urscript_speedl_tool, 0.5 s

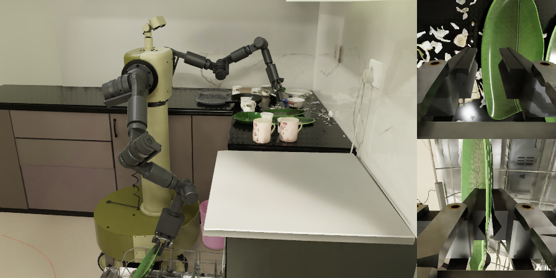R -213 982 1303, -36 93 3, 93 36 -7, 5. L 424 517 2113, 29 87 -39, 8 -43 -90, 23. Camera 1431, 0 34 94, 100 0 0

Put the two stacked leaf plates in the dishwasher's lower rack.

speedl(in_tool([-0.022, 0.060, 0.154, 0.10, -0.03, -0.08]), a=5) # right
rq_move(255) # right
speedl(in_tool([0.000, 0.000, 0.000, 0.00, 0.00, 0.00]), a=5) # left
rq_move(176) # left
